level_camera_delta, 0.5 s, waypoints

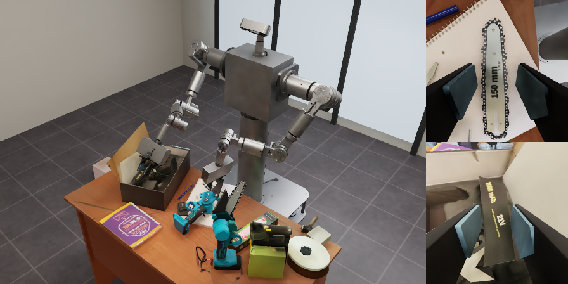R -339 1208 1519, -46 73 -50, -81 -12 57, 35. L 4 1280 1507, -16 97 20, 78 0 63, 47. Camera 1330, 0 56 83, 100 0 0

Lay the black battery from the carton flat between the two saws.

R502490504500500501465 L499498500500500500498
